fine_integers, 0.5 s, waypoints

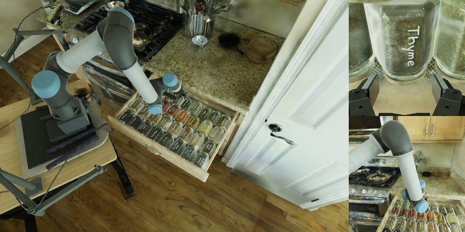R 671 -69 -83, 38 21 -90, -49 87 0, 56. Camera 230 -829 1017, 24 48 -84, 88 -47 -1
67122,-6885,-8331,-6797,26193,1554,5604

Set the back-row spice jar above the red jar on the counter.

68389,-6206,-11150,-6786,26173,1529,5600
